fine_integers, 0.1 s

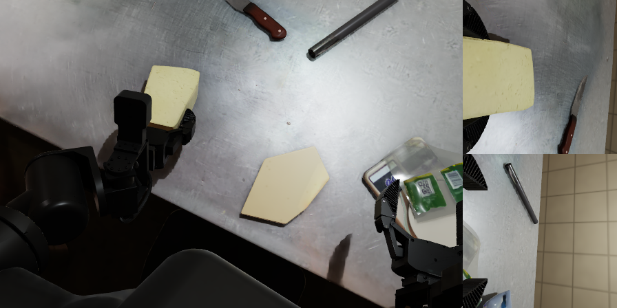R 367 -222 155, 95 15 -27, 16 -99 0, 105. L 316 268 58, 73 20 -65, 26 -97 0, 86. Camera 148 38 778, 19 9 -98, 44 -90 0
36660,-22228,15514,-24266,-1993,-18316,10520,31588,26803,5818,-27344,-3597,-12577,8556

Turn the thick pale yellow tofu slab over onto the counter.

36660,-22228,15514,-24266,-1993,-18316,10520,31783,27722,7187,-27977,-2002,-12726,7890
